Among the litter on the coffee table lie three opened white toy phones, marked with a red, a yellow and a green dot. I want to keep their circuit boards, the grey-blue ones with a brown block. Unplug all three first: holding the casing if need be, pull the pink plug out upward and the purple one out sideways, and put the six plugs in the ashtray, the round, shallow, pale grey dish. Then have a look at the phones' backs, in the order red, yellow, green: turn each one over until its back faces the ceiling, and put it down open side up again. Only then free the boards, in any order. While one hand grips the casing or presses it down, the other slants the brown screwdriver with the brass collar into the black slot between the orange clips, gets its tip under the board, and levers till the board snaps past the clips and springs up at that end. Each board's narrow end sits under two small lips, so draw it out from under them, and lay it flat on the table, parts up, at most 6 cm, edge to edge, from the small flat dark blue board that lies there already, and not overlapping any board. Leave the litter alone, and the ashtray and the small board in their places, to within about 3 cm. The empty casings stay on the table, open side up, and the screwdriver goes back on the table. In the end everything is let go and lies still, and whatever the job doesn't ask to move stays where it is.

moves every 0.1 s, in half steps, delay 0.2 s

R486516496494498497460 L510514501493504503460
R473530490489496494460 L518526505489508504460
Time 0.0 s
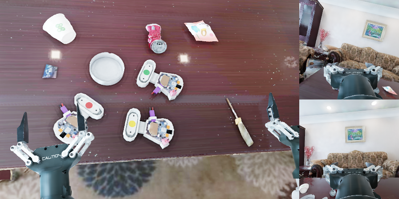C563 R607635327486481597599504515102e636652164 L485637306482499598594472517101e511652146

R462542484483492493460e551470495 L525536506485514506460e417488488
R456546483481492493463e563468499 L531542507483516508460e393484488
R450548481479490493474 L536548505480516509460
R452546481481490493486 L536548505481516507460
R454546481481490491500 L534546505481516507466e428494510
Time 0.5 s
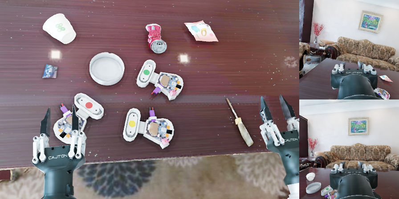C563 R598646323480497598598501520039e643648163 L491647308492512599597479510034e497650145

R454548481481492491500 L533544507482516510479e425496515
R455544479481492493500 L536544505482516510494
R455544479481492493500e518500513 L534546505481516507500
R454544481481492493500e518506517 L533544507481516507500
R452544483481490493500 L533544507483516508500
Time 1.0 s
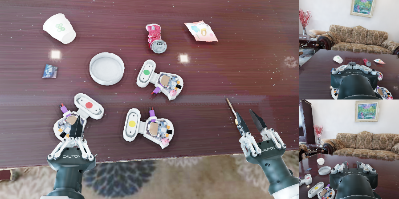C563 R588658318474514596596498527036e645647164 L498658309503527596599486501000e484650148

R454542483481490493500 L534544505483516508500e440506538
R456542483481492491500 L534546505480516509500e431504542
R454542485483492491500 L533546507482516510500
R452544485483490493500 L533546507483516508500
R454546485481492493500 L531548507481516507500e437504559
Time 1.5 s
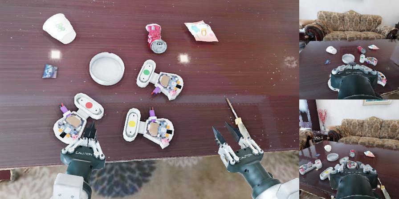C563 R577671313469534589594496534036e648650169 L506669310513543589599492489000e471652158

R456548485481492493500 L533544509481516507500e415492572
R455546487481492493500e495534546 L529548508482516510500
R457550490481492493500e594512629 L529548506482516510500
R453548491481490493500 L529550506480516509500e388446615
R461550492484488488500 L525546508482516510500e407448614
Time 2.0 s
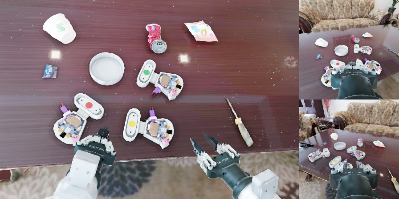C563 R564684308465552578591500541036e650657183 L515682312523560577597495475000e453651176

R472528496491492491500 L514534504489510508500
R476524497493494495500e523496580 L510526501491508507500
R476526497491494495500 L514524502489508504500e472476556
R482524501493496495500 L509522505491506505500e471472558
R484518500494496497500 L508520503493504505500
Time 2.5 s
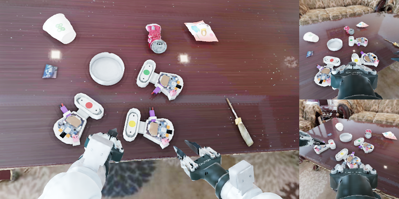C563 R557693305464563569588499547036e666656213 L521690313526569567594497466000e438643195

R490516499e508494544 L506516501495504503500
R494512501497498495500e510492544 L504512503496504501500e486482526
R494512501 L506510503e483478530
R490510503496498497500 L500510502497502504500
R490514499e502494539 L504512499495504503500
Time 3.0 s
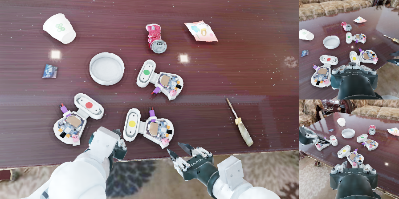C563 R554696305464567565587499549036e667655224 L522693314527573563593498463000e434639205

R492510501496498497500e507488548 L504510503496504501500e490486529
R496508501 L506506503e485476530
R499502504 L496506499
Re504494511 L498504498
Re504494511
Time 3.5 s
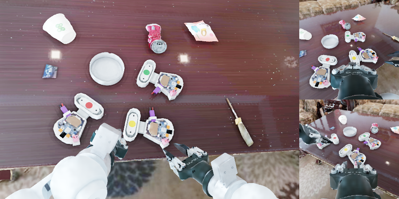C563 R552698304464569563586499551036e667654230 L523695314528574561592497461000e432636209

hold
hold
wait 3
R501510506 L513512510
R502520512 L527524520
R507530519500498500500e519474535 L543532526
